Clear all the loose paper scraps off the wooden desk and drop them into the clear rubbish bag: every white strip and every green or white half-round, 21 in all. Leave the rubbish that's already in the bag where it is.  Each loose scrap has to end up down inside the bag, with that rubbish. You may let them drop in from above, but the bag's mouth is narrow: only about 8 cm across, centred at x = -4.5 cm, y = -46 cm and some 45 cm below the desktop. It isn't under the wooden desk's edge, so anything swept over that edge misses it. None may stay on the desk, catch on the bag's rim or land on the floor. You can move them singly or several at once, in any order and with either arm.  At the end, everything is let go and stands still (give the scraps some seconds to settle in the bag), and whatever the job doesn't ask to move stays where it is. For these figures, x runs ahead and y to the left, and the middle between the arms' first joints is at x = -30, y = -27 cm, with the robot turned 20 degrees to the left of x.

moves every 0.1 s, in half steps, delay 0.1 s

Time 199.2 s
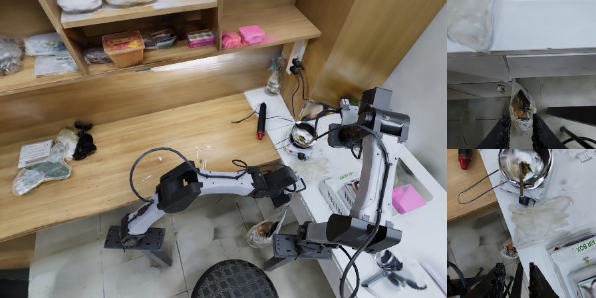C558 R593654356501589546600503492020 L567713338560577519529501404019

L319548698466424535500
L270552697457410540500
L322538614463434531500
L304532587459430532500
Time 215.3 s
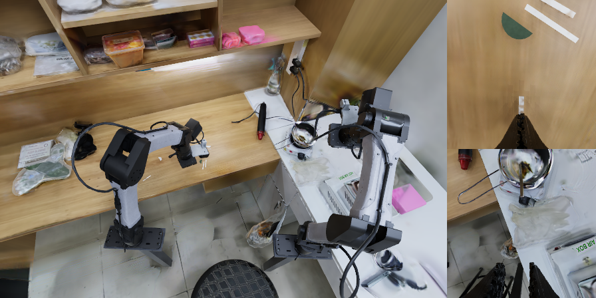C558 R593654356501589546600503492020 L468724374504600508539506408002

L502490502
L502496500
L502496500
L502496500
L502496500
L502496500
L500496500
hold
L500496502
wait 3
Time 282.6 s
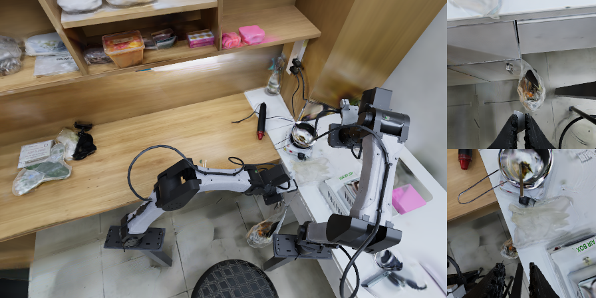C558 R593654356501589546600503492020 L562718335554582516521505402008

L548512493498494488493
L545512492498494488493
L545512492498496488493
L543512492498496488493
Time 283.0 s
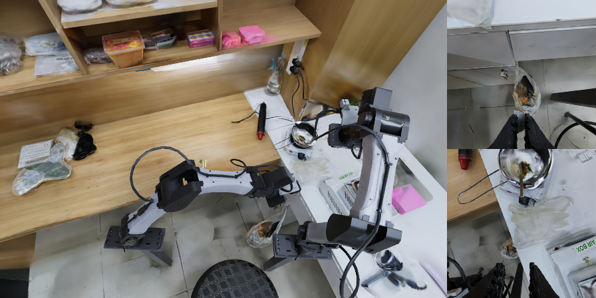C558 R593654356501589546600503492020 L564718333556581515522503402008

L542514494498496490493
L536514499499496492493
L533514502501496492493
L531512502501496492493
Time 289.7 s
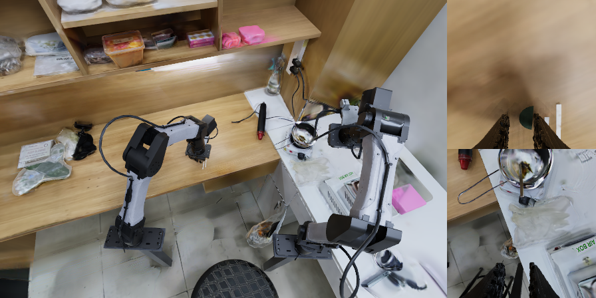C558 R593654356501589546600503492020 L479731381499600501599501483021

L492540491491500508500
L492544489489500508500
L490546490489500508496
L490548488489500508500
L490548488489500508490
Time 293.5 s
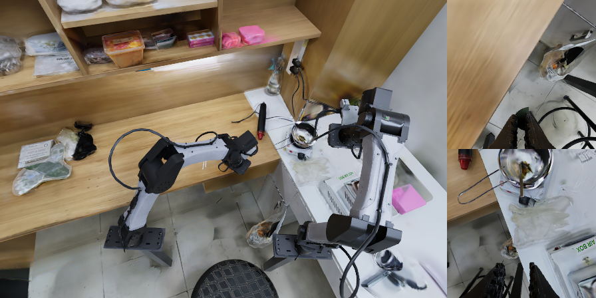C558 R593654356501589546600503492020 L529721363529594519570492429008

L731498364540582462493
L679502388531564472493
L654502384528556473493
L622502413524544473493
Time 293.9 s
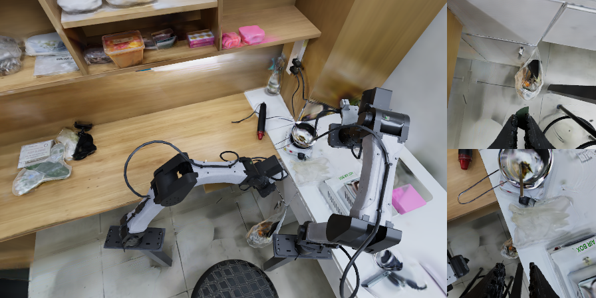C558 R593654356501589546600503492020 L557719338549586516537496407008

L601506443520532476493
L571512467515520483493
L548514487510512490493
L536516508507504493493
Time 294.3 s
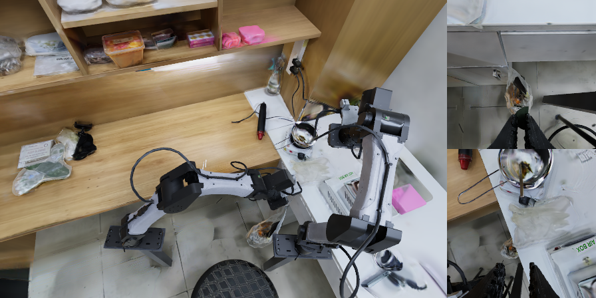C558 R593654356501589546600503492020 L566717329558581513524499403008

L529518515505502495493
L527522515505500495493
L525526516505500495493
L519524513
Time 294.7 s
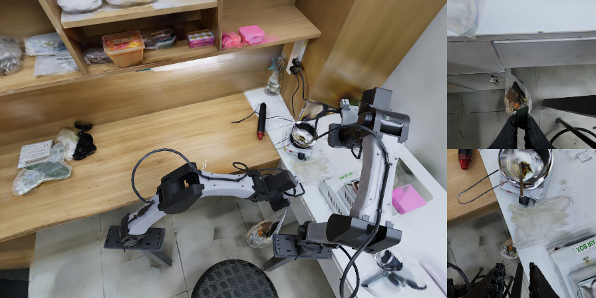C558 R593654356501589546600503492020 L568718329559579514523500403008

L510514512
L508498511
L506490509
L503492506
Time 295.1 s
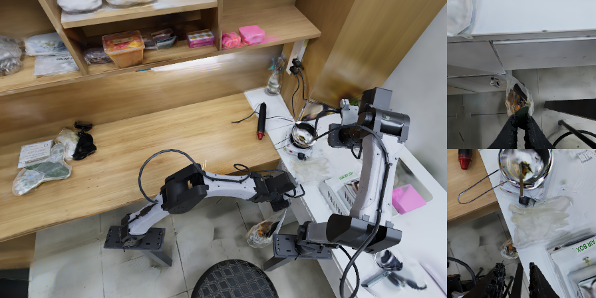C558 R593654356501589546600503492020 L569720331560579515523501403008

hold
hold
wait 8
L498502498498500502519
L498502498498500502519
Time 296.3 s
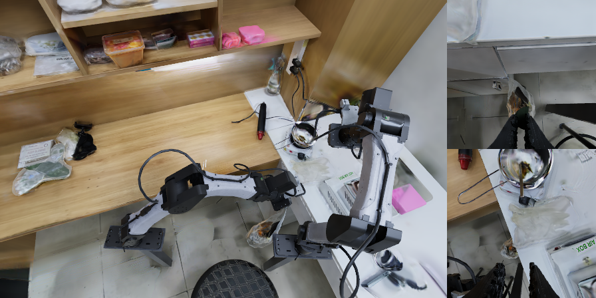C558 R593654356501589546600503492020 L570720331560578515523501403011

L498500498498500502515
hold
hold
hold
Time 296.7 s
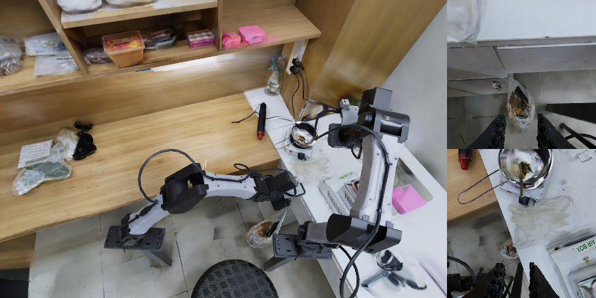C558 R593654356501589546600503492020 L569720331560579515523501403026

hold
hold
hold
L487504519496494503500
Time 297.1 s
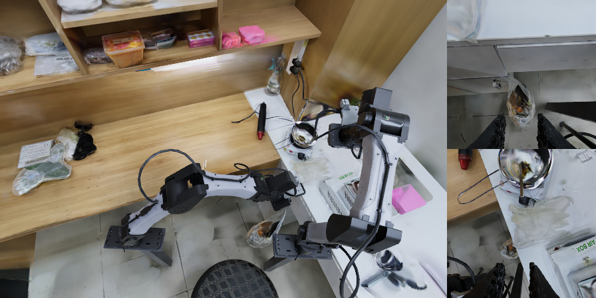C558 R593654356501589546600503492020 L569719331560579515523501403026

L446514571488474510500
L382522635473444521500
L305530690459410532500
L333522640466426527500
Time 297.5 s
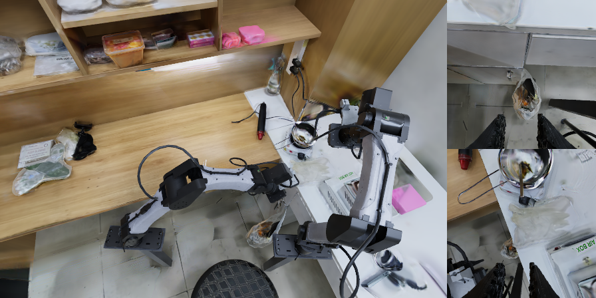C558 R593654356501589546600503492020 L557724349549585521544496410026

L293508625459414530500
L262494600454400529500
L216490582447384532500
L279488551458410524500
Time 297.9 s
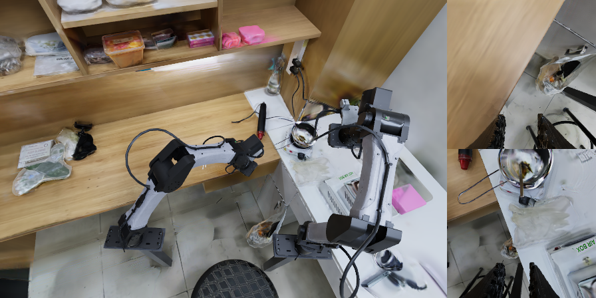C558 R593654356501589546600503492020 L522727374524595521583491445026

L293488522460414524500
L328490485463426521500
L361490462467440518500
L406488464476460513500
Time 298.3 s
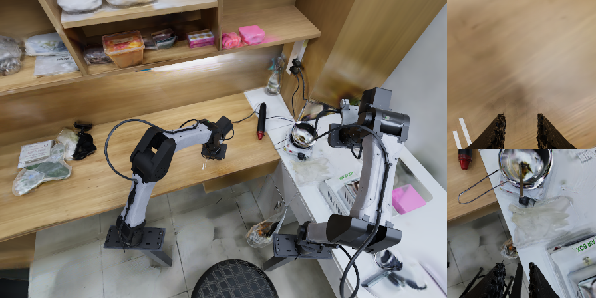C558 R593654356501589546600503492020 L493726382507599512599494485026

L451486466485478507500
L479488463489492504500
L489488463492496503500
L490488465492498501500
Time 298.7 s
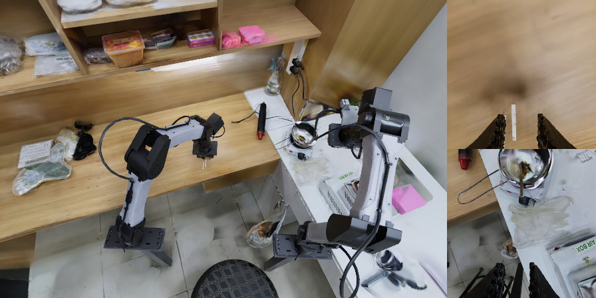C558 R593654356501589546600503492020 L488726382504600509600496494026

L492488467494498501500
L493488473
L497492482
L498498490
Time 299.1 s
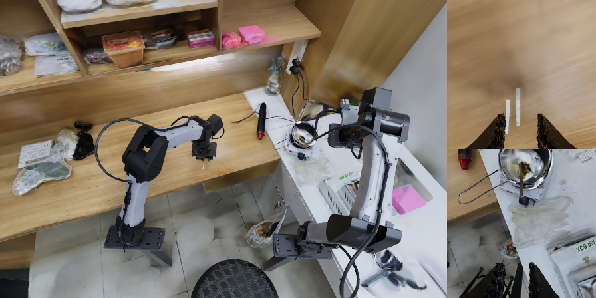C558 R593654356501589546600503492020 L487724379504600508600497495026

L497504494
L498504498
hold
hold
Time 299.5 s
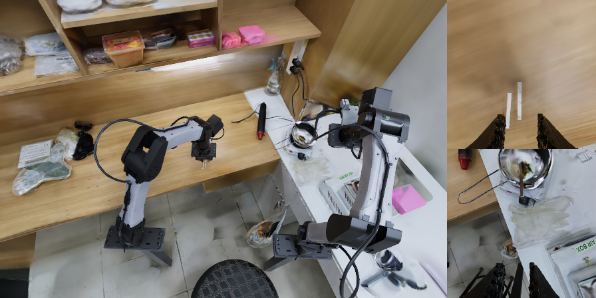C558 R593654356501589546600503492020 L487724378503600506600497495026

hold
L498520498494500503500
L493538493491500508500
L492550491490500510500
L490560490486500511500
L488566488486500513500
L488564488486500513500
L488556488488500510500
L490554488488500510500
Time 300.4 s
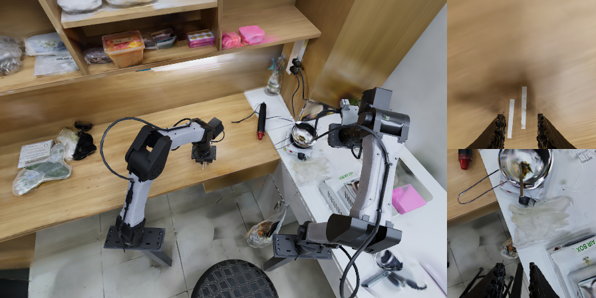C558 R593654356501589546600503492020 L486729377500600502600500495026

L488552488488500510500
L488552488488500510500
L490548490489500508492
L490548490490500510492
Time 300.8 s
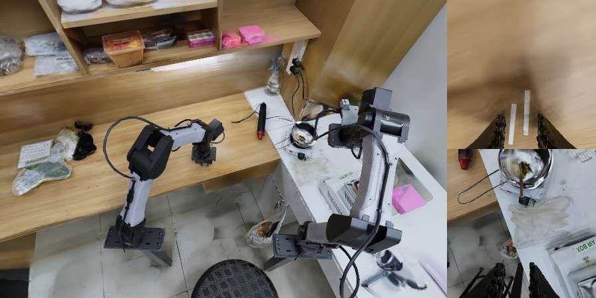C558 R593654356501589546600503492020 L486731377500600501600500495023

L488550490490500510487
L488550490490500510491
L488550490490500510492
L488550490490500510500
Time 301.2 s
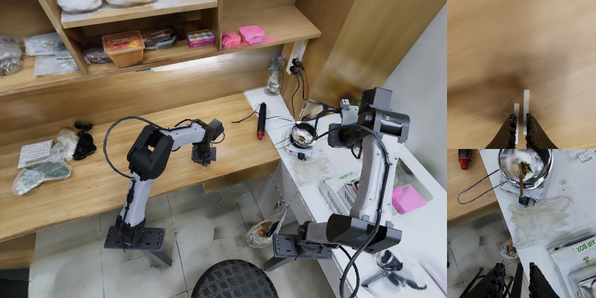C558 R593654356501589546600503492020 L485731376499600501600501495007

L488552490490500510494
L488552490490500510495
L493534493493500505500
L498518498496500503500
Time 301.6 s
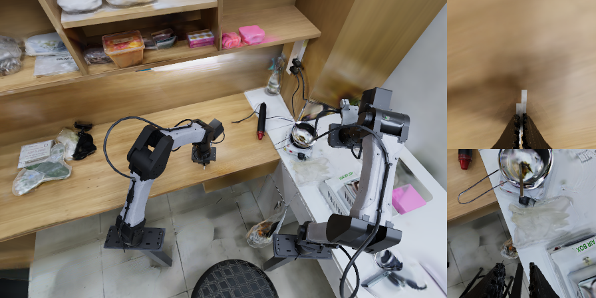C558 R593654356501589546600503492020 L485731376499600501600501495005

L501498504502500500500
L506476509507500495496
L509456515511500492496
L511434518516500487496
L509440517514500489496
L508456513511500492496
L503478508506502497496
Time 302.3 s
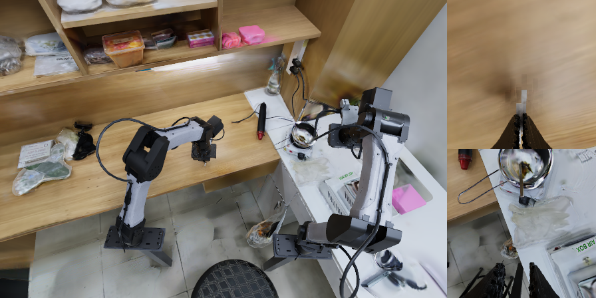C558 R593654356501589546600503492020 L487724378503600506600497495005

L501490506
L501490506
L501490506
L501490506
L501490506
L503490504
L503490504
L503490504
L503490506
L503490506
L503492504
L505494505
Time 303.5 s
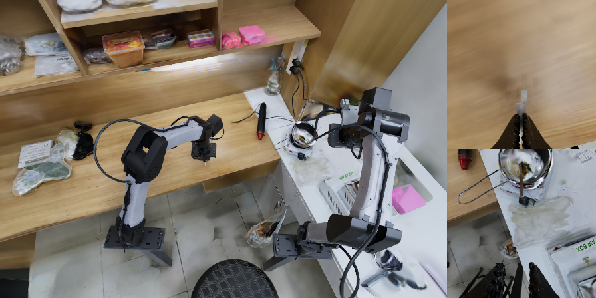C558 R593654356501589546600503492020 L487724378504600506600497495005

L505496503
L503498504
hold
hold
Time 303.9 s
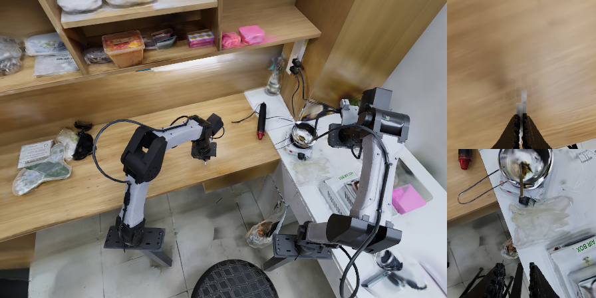C558 R593654356501589546600503492020 L487723378504600507600496494005

hold
L520502498504508497496
L572504493513530492496
L649506479525560483496
L731506452540594472496
L792510418550618464496
L715524440538586475496
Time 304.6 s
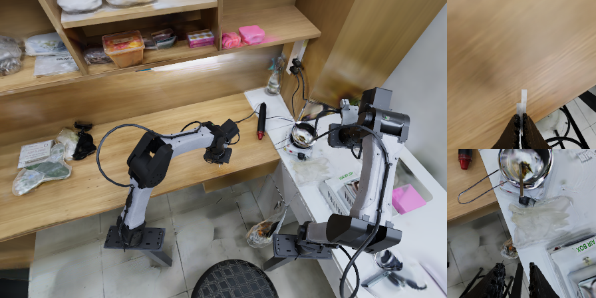C558 R593654356501589546600503492020 L516718369520596517588489453005

L714530414540588472496
L715524385543592470496
L734510347550600460496
L677512378539576468496
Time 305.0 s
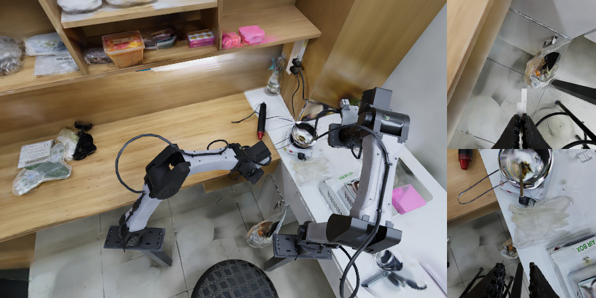C558 R593654356501589546600503492020 L549719348543589518553492415005

L642510389533562472496
L597512444524538477496
L567518488517520481496
L542526498512510488496
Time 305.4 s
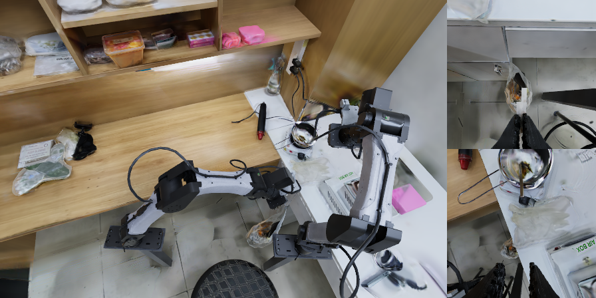C558 R593654356501589546600503492020 L565716331557581514526499403005

L529532505507504493496
L523536504505502495496
L521538504
L521538504
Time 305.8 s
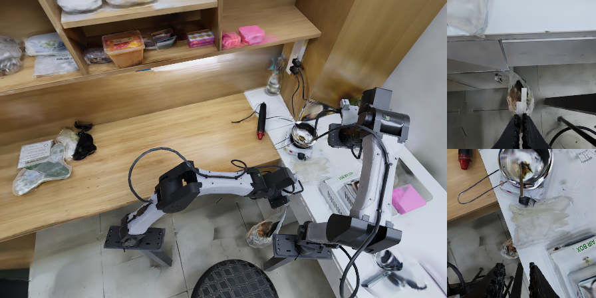C558 R593654356501589546600503492020 L566715331559580514524500403005

L517534503
L513520502
L511502502
L507496503
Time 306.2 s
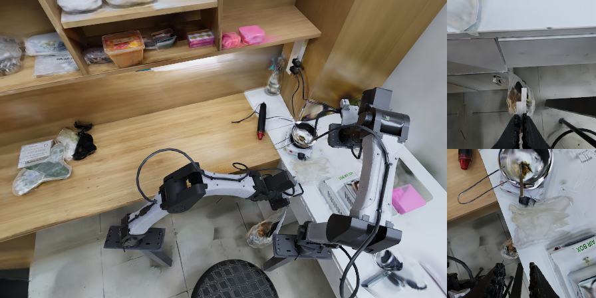C558 R593654356501589546600503492020 L568720331559579515523501403005

hold
L496502503
L496504501
L496504501
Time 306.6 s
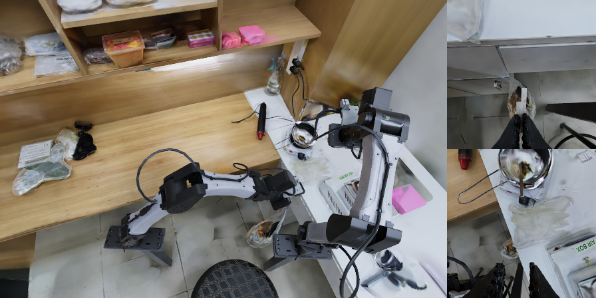C558 R593654356501589546600503492020 L569719331560578516524501403005

L496504501
L496504499
L496504501
L496504501
L496504501
L496504501498500502514
L496504499498500502511
L496504499498500502507
L496504499
L496504499
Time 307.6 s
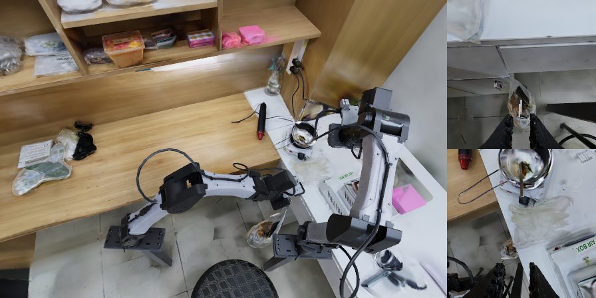C558 R593654356501589546600503492020 L569719331560578516524501403015

L496504499
L496504499
L498504498
hold
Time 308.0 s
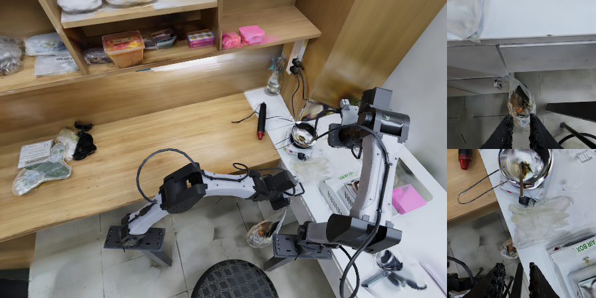C558 R593654356501589546600503492020 L568719331560579515524501403015

hold
hold
L495490497500500500540
L489480496500500500540
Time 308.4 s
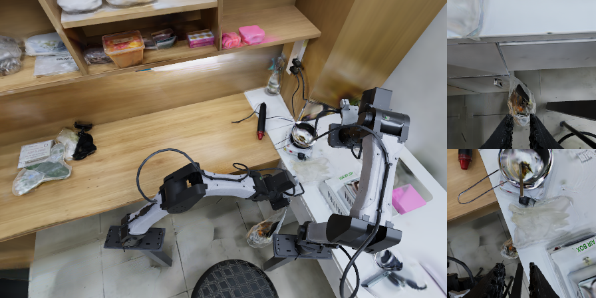C558 R593654356501589546600503492020 L568720331559579515524501403034

L477460494500500498537
L466440492500500498517
L460414491501500496508
L466380492502500489500
